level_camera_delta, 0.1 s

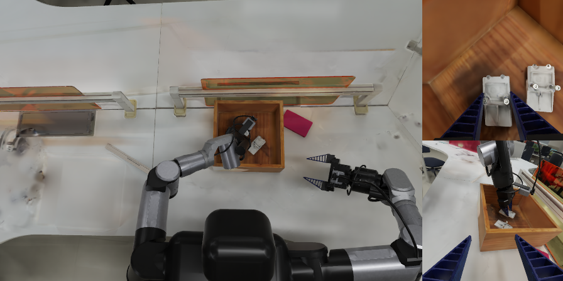R 294 1173 170, -91 34 26, 18 -24 95, 71. L 57 1348 355, 26 84 47, 78 11 -62, 44. Camera 1406, -6 97 24, 100 6 0

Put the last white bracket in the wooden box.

R500500500500500500501 L498507500500500500456
